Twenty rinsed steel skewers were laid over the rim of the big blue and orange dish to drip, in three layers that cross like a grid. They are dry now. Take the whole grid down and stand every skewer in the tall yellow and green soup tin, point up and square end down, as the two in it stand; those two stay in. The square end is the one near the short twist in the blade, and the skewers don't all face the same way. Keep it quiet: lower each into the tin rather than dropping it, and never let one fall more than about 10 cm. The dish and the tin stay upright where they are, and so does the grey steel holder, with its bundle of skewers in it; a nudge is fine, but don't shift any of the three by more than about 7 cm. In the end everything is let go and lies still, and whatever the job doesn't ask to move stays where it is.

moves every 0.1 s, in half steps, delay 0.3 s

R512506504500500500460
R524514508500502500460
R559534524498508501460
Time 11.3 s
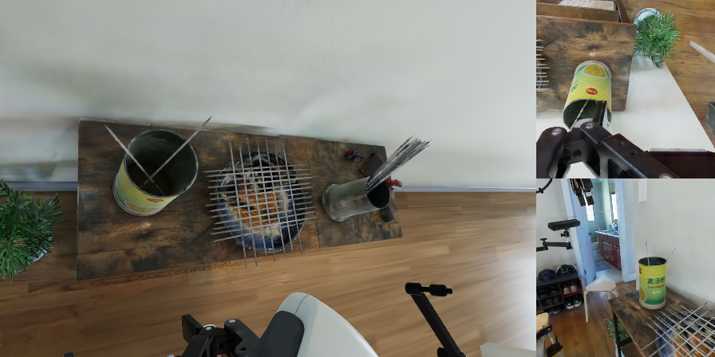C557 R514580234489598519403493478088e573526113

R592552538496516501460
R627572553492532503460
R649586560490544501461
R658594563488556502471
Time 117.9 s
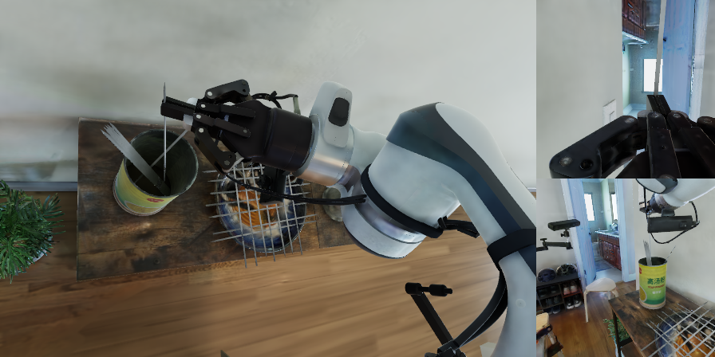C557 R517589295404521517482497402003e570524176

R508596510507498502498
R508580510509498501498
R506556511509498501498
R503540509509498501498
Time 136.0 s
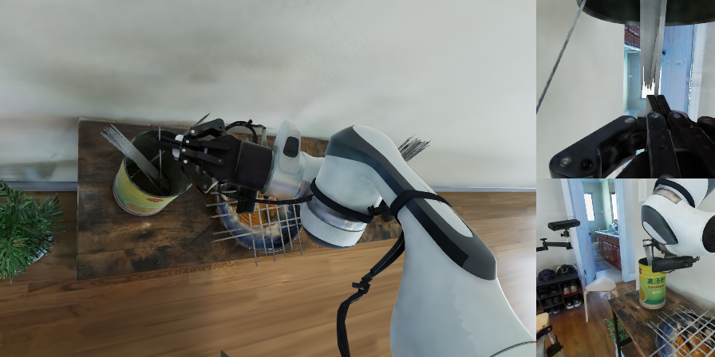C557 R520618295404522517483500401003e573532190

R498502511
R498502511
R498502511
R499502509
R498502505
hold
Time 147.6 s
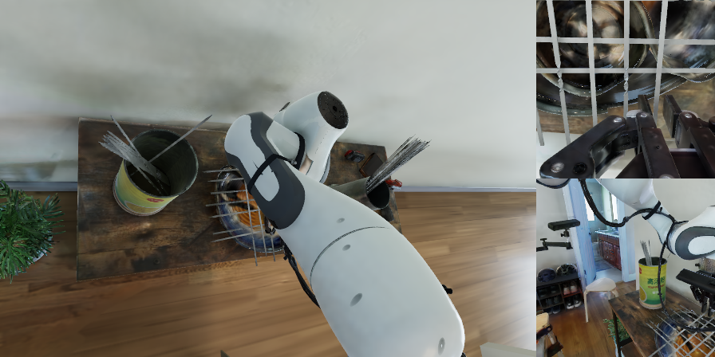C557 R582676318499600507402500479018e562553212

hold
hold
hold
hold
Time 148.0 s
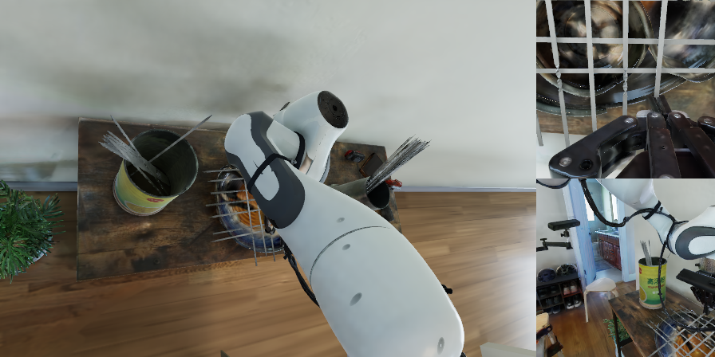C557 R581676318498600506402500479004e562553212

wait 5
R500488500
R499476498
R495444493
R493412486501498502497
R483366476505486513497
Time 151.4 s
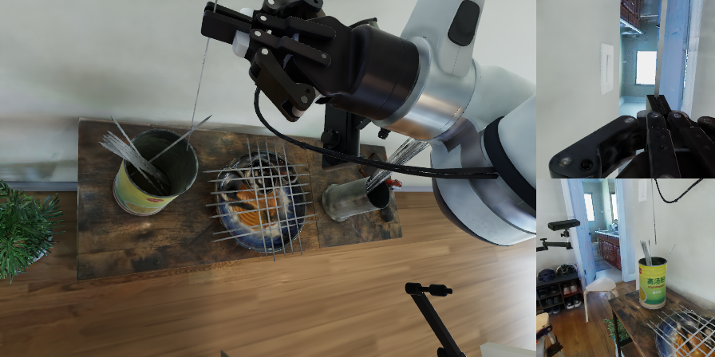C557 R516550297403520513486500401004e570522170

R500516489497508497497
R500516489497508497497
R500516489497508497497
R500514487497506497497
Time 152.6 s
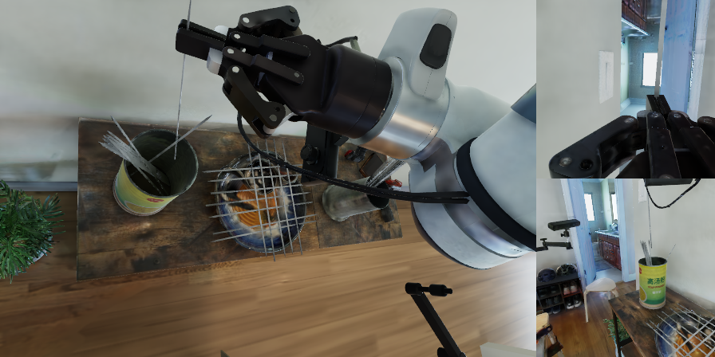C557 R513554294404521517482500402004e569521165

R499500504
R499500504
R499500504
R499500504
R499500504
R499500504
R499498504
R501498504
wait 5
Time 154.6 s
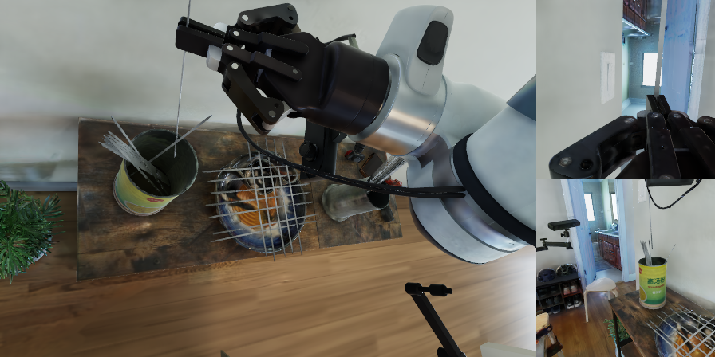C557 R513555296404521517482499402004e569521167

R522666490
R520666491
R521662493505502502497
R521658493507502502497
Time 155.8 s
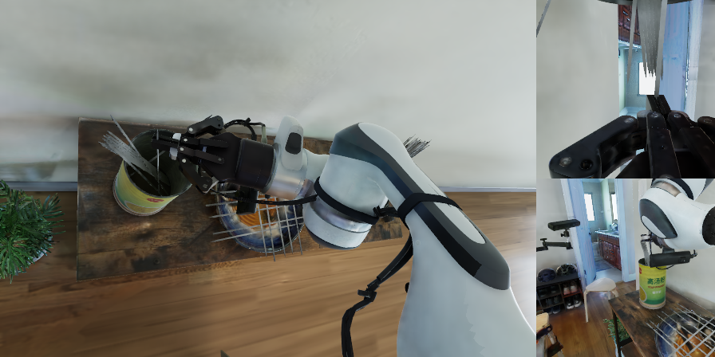C557 R519615294403521514485497401004e572531188

R506502498506504500497
R506500498506504500497
R506500498506504500497
R506500498504504499497
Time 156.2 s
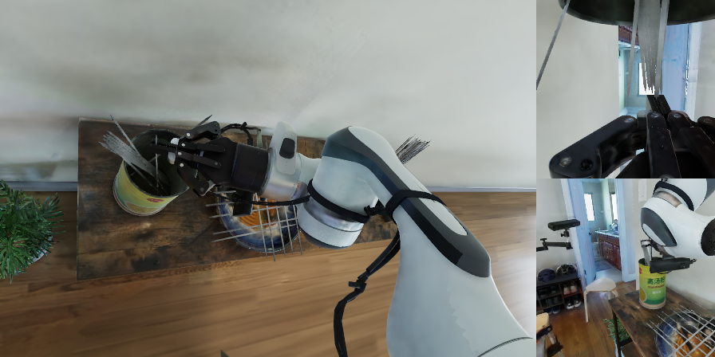C557 R519618294403520514485497401004e573532190

R505500496
R504500494
R502498493
R500496494
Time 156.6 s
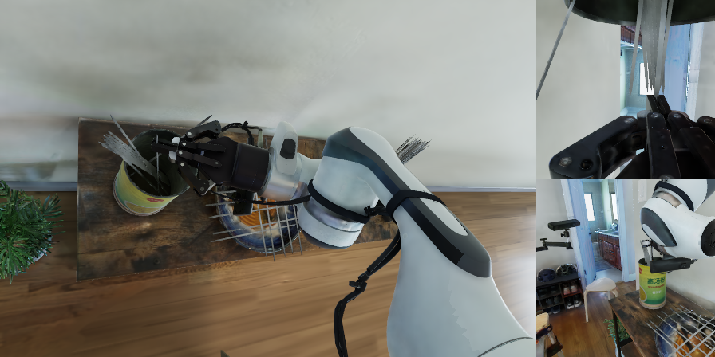C557 R519618294403520516484499401004e573532190

R498494494
R499494496
R499496498
R497498499
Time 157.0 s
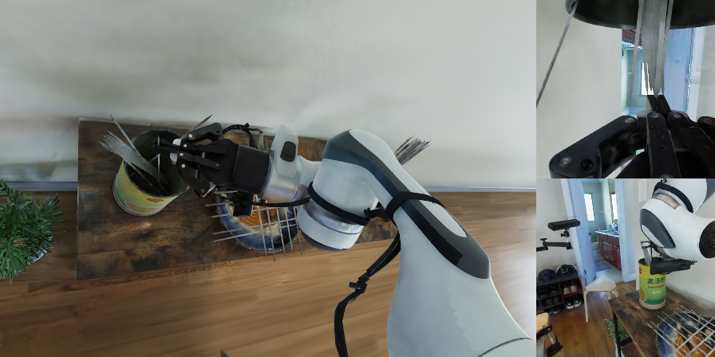C557 R520619294403520516483499401004e573532190

hold
hold
hold
hold
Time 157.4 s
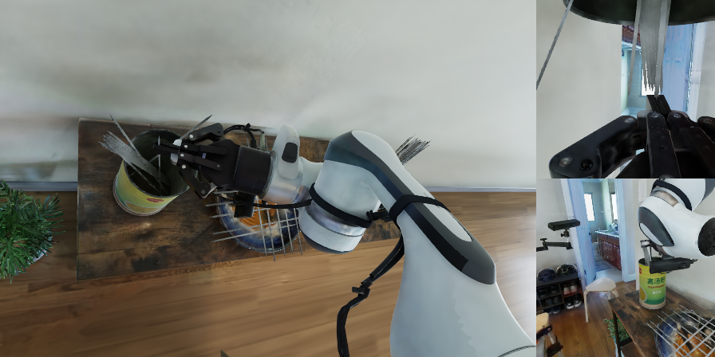C557 R520618294404521517483500401004e573531189

hold
hold
R501500502500500500515
R501500502500500500515
R501500502500500500515
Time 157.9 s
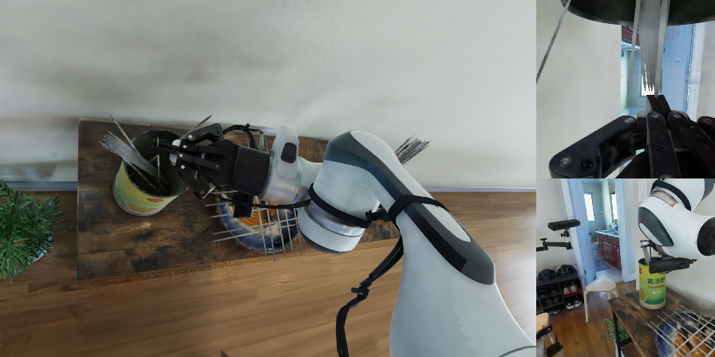C557 R520618293404521517483500401004e573531189

R501500502500500500506
hold
hold
hold
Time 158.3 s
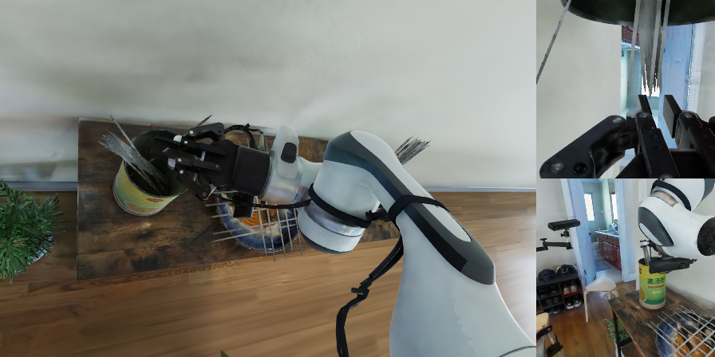C557 R520618293404521517483500401019e573531189

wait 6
R509500490
R519498481
R549500453494500496500
R574502423488502491500
R601510403472506476500
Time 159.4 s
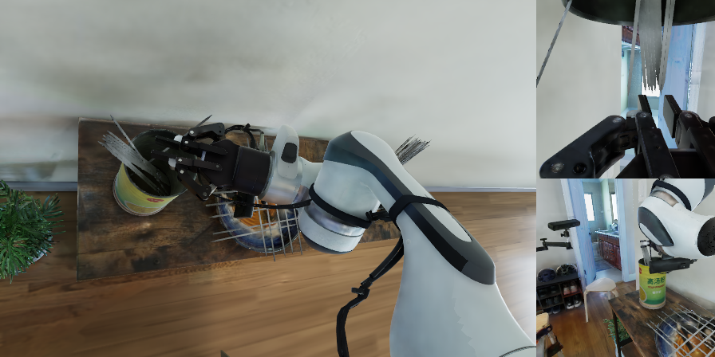C557 R520618294404521517483500402019e573531188

R615514393455510463500
R618522401447518453500
R615528411443522448500
R612540420445528447500
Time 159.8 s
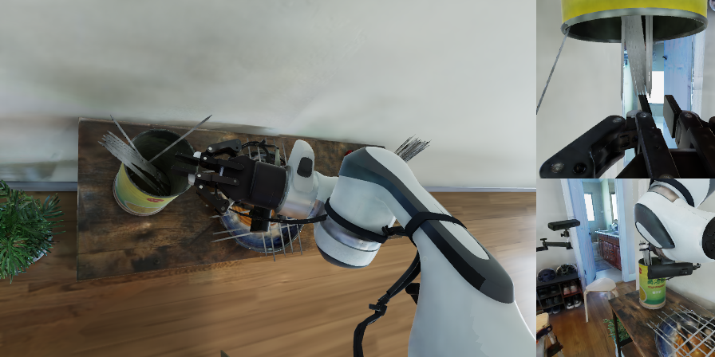C557 R531621287406528518480494402019e574528184

R613550428445532447500
R614562438447536447500
R616568444449538446500
R615574453453542446500
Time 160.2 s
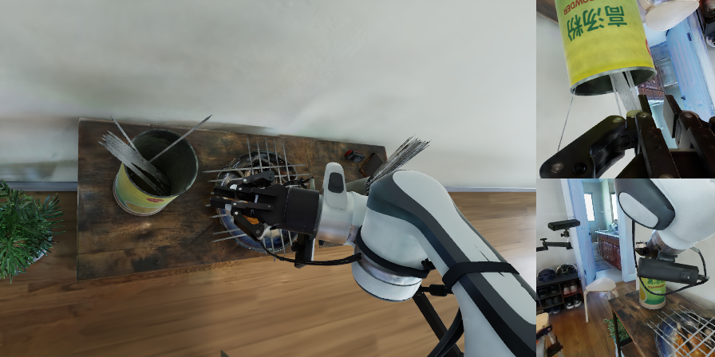C557 R549626278418555517464475410019e574523172

R614578457455544446500
R613582464460546446500
R609584468464548445500
R604590476468550446500
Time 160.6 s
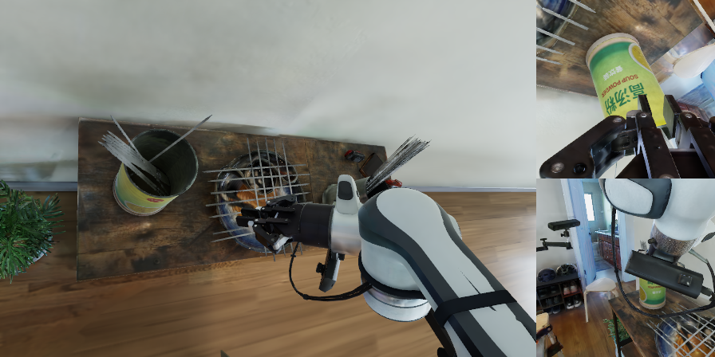C557 R566637272440579515440468427019e573521167

R600596482472552444500
R591606487474552445500
R587614493479550446500
R569614497486536460500
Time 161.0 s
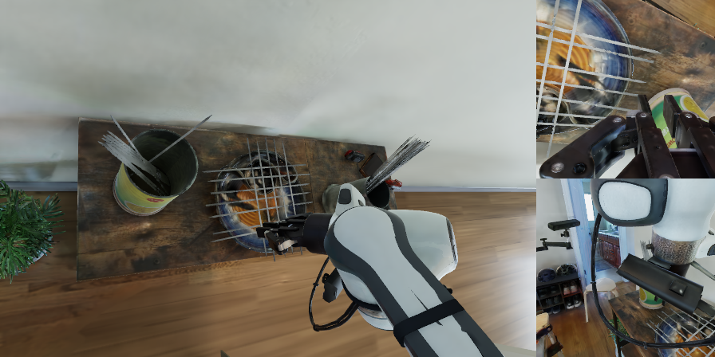C557 R584649268468594511416477451019e573522168

R557610499491524474500
R540590499493514486500
R531568498495506491500
R520546502495502493500
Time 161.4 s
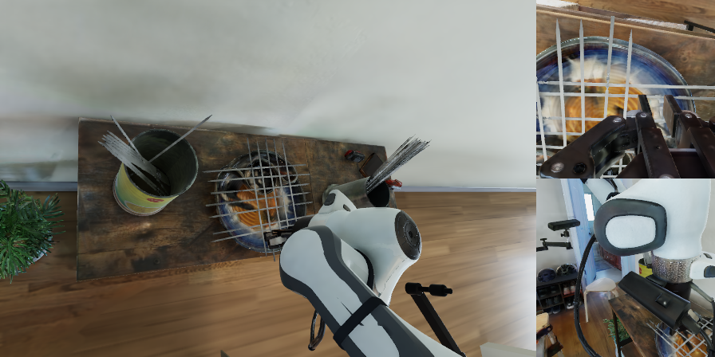C557 R596663267493600507404495474019e574524176

R513530506498500494500
R511520507
R508516506
R508512504
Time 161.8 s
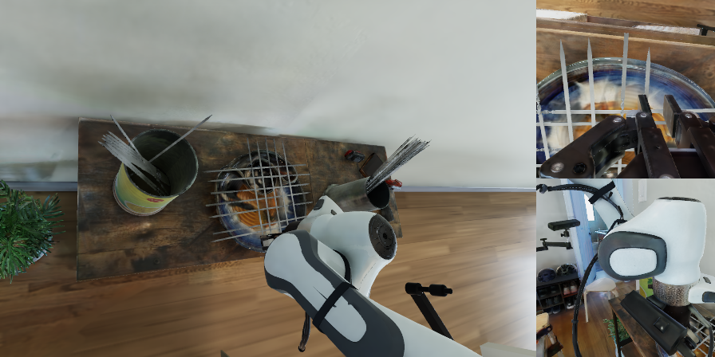C557 R599673266497600506402498478019e576528183

R506510504
R506508504
R506508504
R505508502
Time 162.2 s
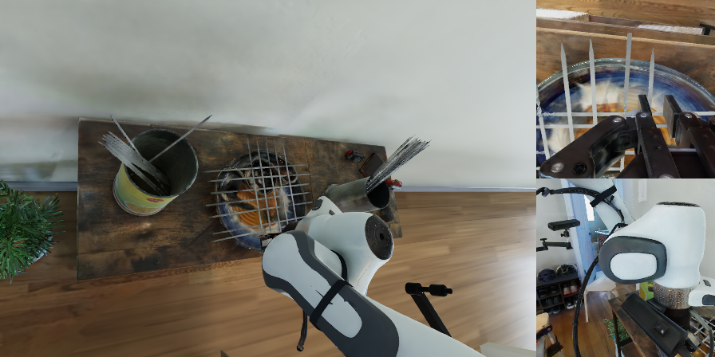C557 R600675267498600506402499478019e576529184

R504506501
R504504501
hold
hold
hold
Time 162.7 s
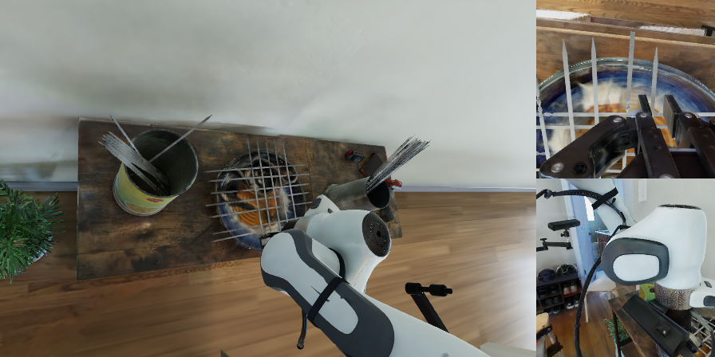C557 R600676267499600505402500478019e576529185

hold
R497498497
R497498497
R497498497
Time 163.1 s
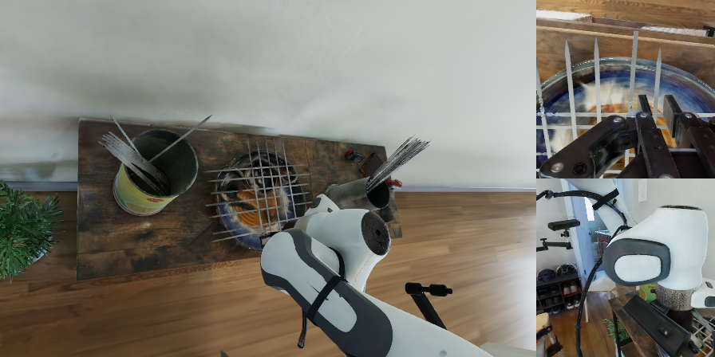C557 R600676267499600505403500478019e576530186

R499498496
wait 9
R501504496
R502512493
R502516493
R500520494
R501518497
R503518501
R502516506
R503516508
R503516508
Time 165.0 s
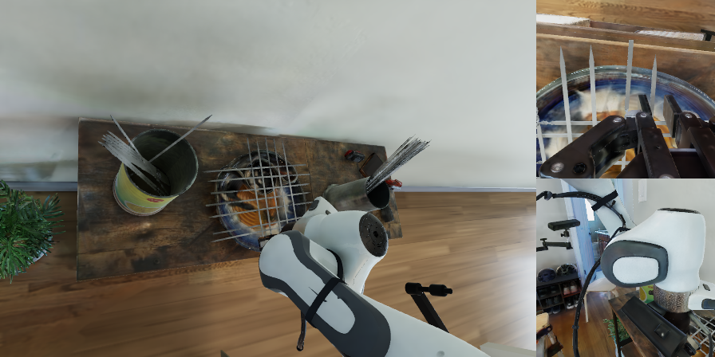C557 R600677266499600504403500478019e576530186

R503514508
R503514508
R503514508
R503512508
R502510506
R499506504
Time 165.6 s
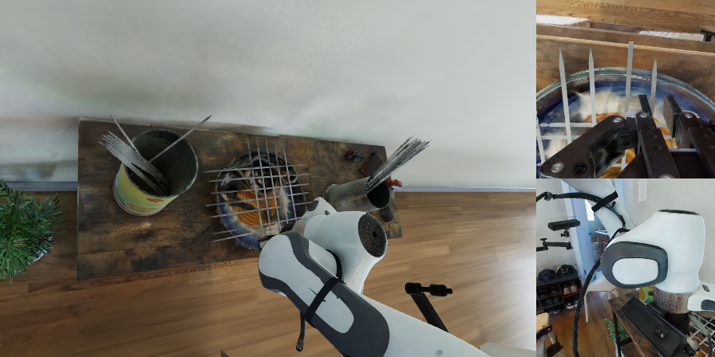C557 R600678266499600504402500478019e576530186

R499500504
R499498503
R499496503
R501496502
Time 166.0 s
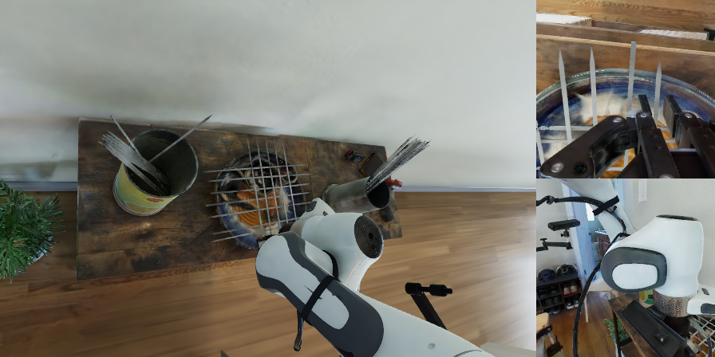C557 R600679266500600505402501478019e576531188

R501496502
R501496502
hold
hold
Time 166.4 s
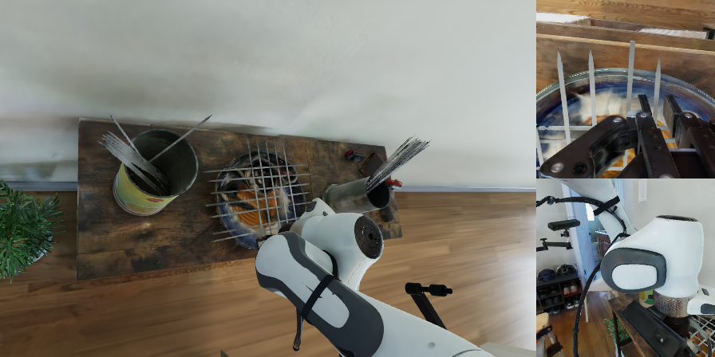C557 R600679266499600505402500478019e576531188

hold
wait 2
R499498498498500501481
R499498498498500501481
R499498498498500501483
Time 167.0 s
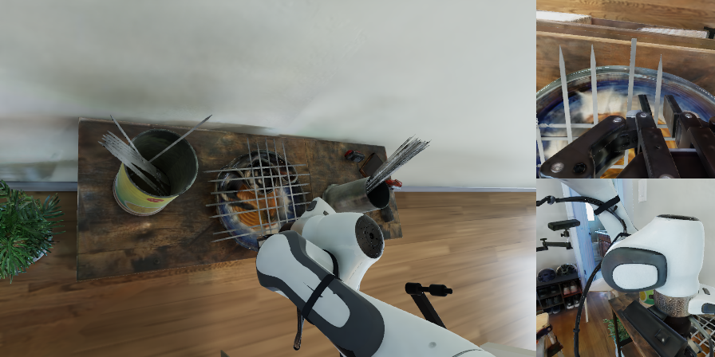C557 R600679266499600505403500478019e576531188

R499500498498500501493
hold
hold
hold
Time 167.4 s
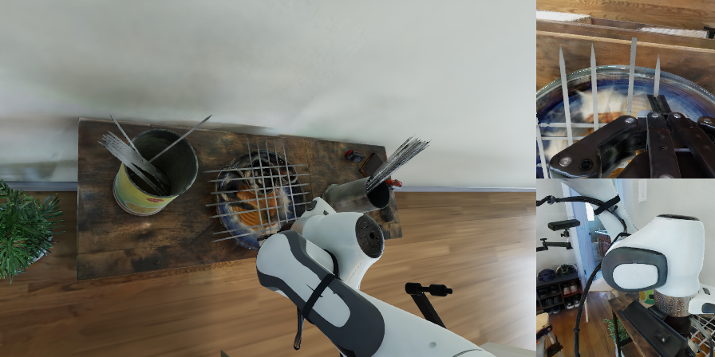C557 R600679267499600505403500478003e576531188

hold
hold
hold
hold
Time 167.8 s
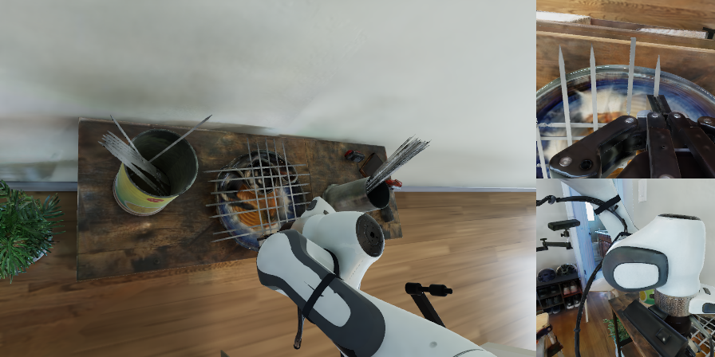C557 R600679267499600505403500478003e576531188

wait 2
R499488498
R499478498
R494444496500502500497
R492414496501504502497
R480372497501516510497
R468340499502530518497
R453322500502548531497
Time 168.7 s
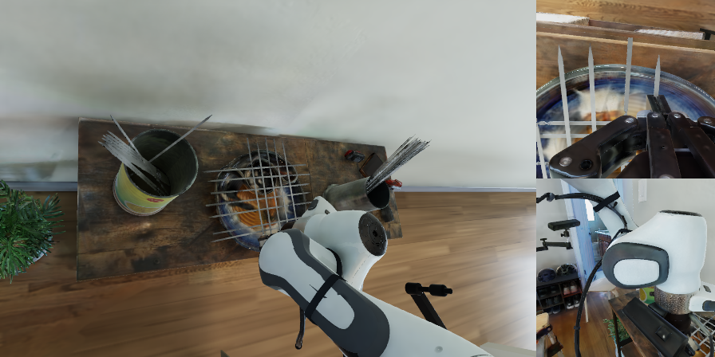C557 R600676266498600504403499478003e576529185

R443316501501560540497
R437320503497568546497
R434326506492570549497
R432332511486570550497
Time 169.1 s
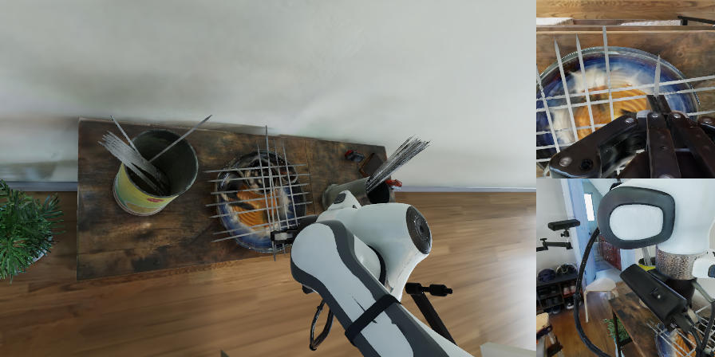C557 R595655267487599505401488491003e574523172

R429338516480570552497
R427342522476568551497
R426346526472568552497
R425350529466564553497
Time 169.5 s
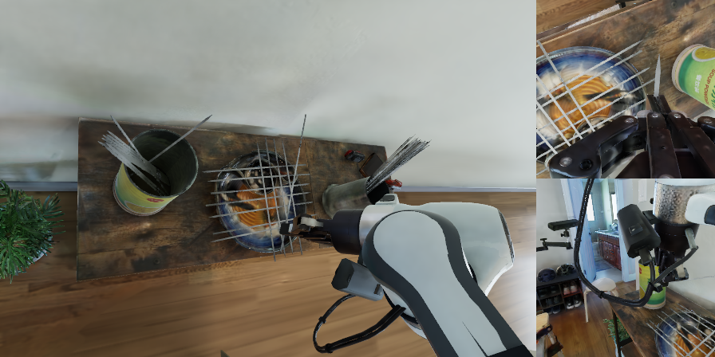C557 R584628267464593509410463524003e572519157

R424352531462562554497
R420356537457560553497
R417358540454558555497
R412364544449554554497
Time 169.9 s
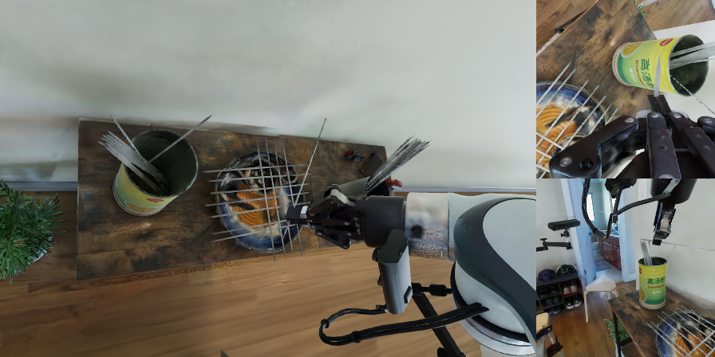C557 R571604270443581512435446554003e572519152

R407368548445550555497
R398376553442544557497
R392382561439540556497
R386396572435536555497
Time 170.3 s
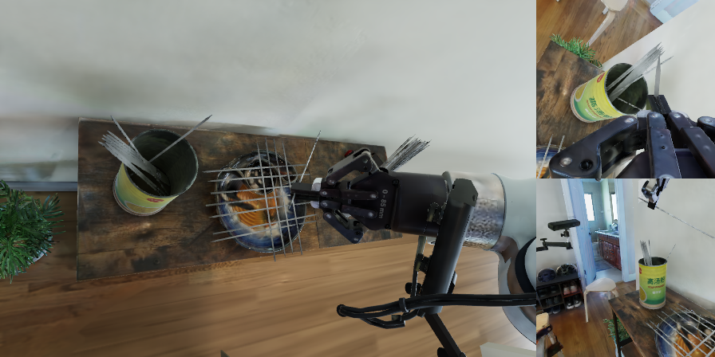C557 R558581275425564515469445578003e572519151

R380408581431532556497
R375428591432526554497
R372446599433522551497
R385476600446516538497
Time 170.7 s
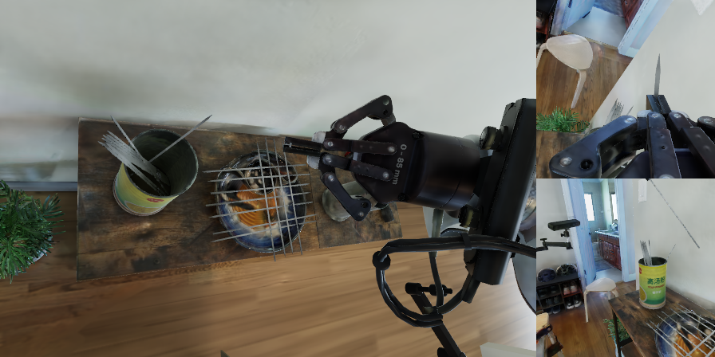C557 R541560281411543516499462593003e571519153

R398498602458514525497
R427514587471510513497
R449520573479508507497
R475518555484508503497
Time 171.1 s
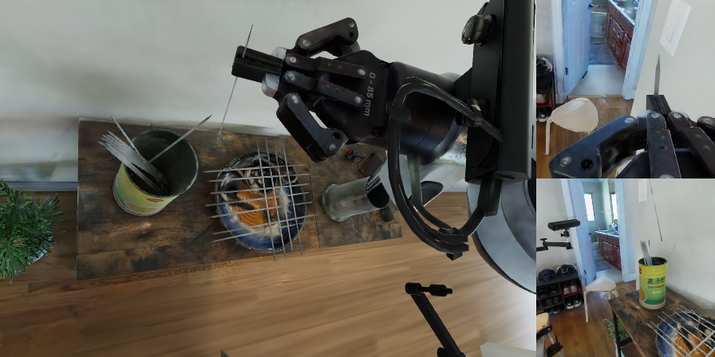C557 R521549290404524515512489599003e570520161

R492516543485508501497
R499514534487508500497
R500514530487508500497
R500516525487508500497
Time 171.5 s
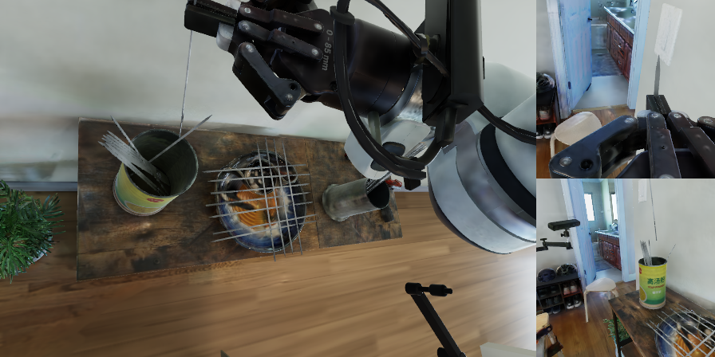C557 R513549297403520514513495599003e569522168

R500518525487508500497
R499518522489506500497
R497512516494504500497
R497506510
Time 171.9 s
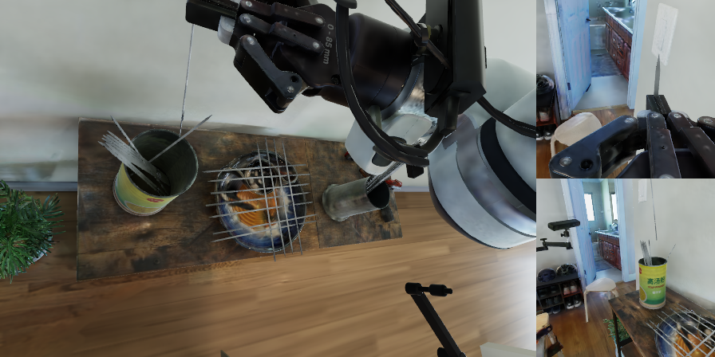C557 R513549298403520514514497599003e569522169

R498500505
hold
R501496497
R503498497
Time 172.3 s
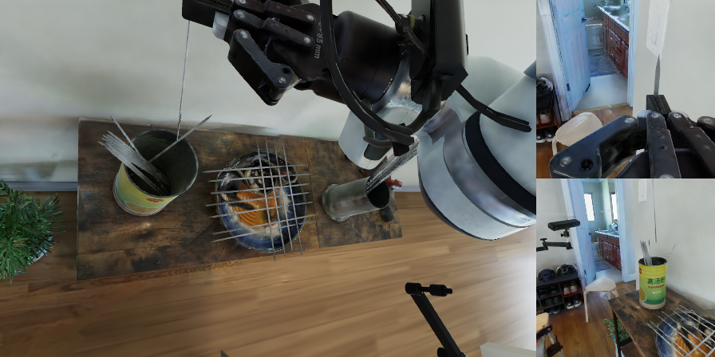C557 R513551301403521516516501599003e569522171

R503500497
R503500497
R501500497
R501500496
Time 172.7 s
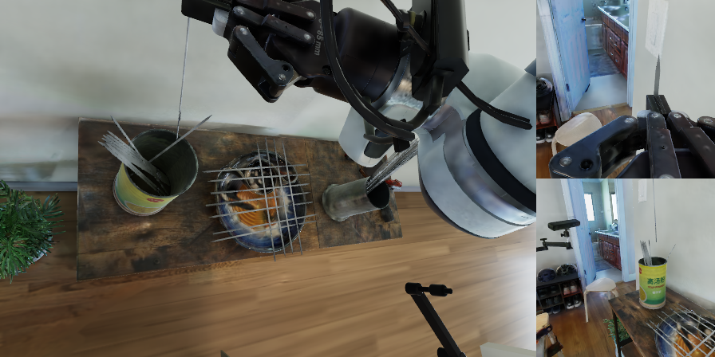C557 R513551301403521516516501599003e569522171

R501500496
R501500496
R501500496
R501500496
R501500496
R501500496
R499500496
R499500496
R501510496
R502522495
R507554495
R509582495
R511614496
R513636500
R514648504
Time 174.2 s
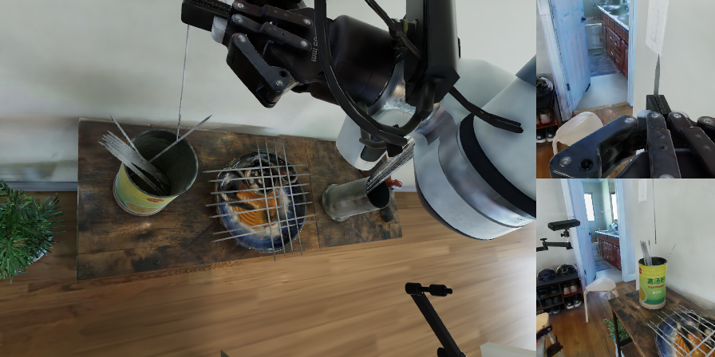C557 R513554300404521516516502599003e569523171

R515652505
R515652507
R515650507
R517646507
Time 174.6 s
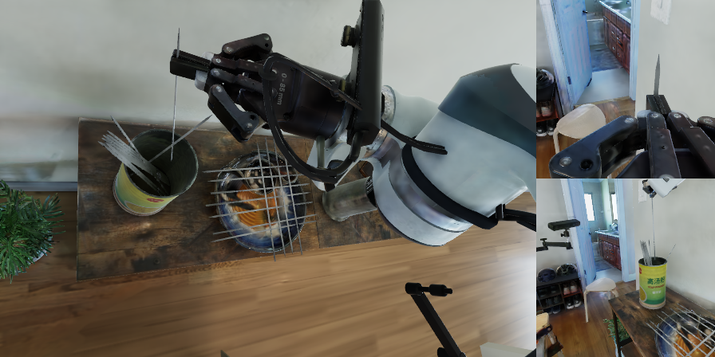C557 R515573299403521515516502599003e569524174

R518644509
R518630509
R516620509
R514598510
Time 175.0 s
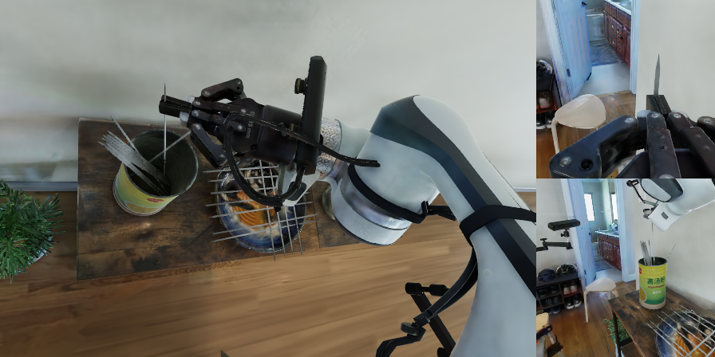C557 R517595298403522515516502599003e570526181

R512582511
R508558510
R506540511
R506522511
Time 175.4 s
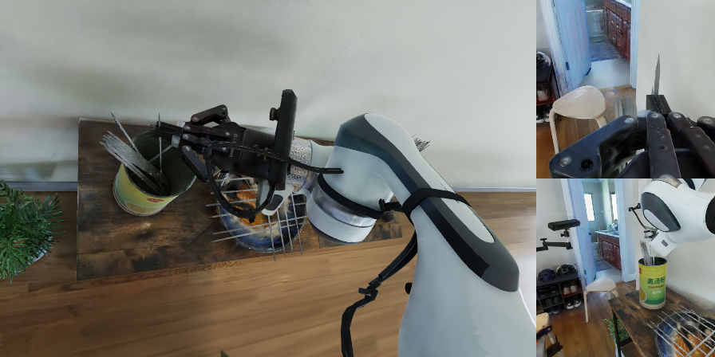C557 R519612298403521515516502599003e570530188

R506512511
R506506511
R504506511
R503506509
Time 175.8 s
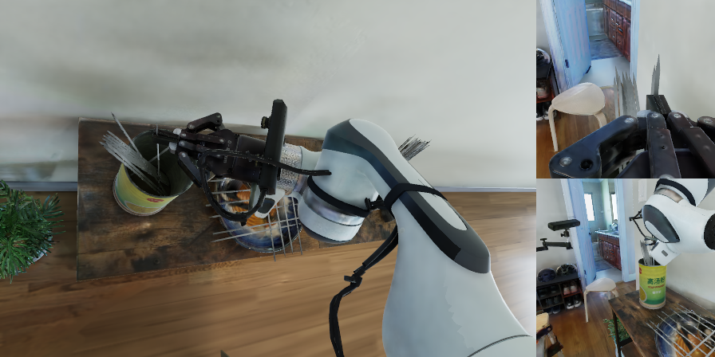C557 R519618298403521515516502599003e571532191

R501506508
R498504507
R496502506
R498500505
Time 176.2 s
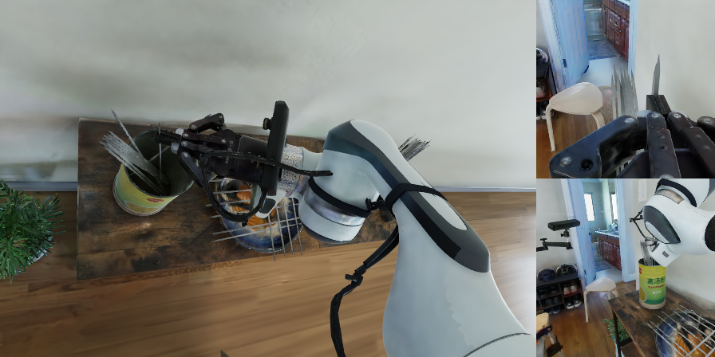C557 R520618298404521516516501599003e571532191

R499498503
hold
hold
hold
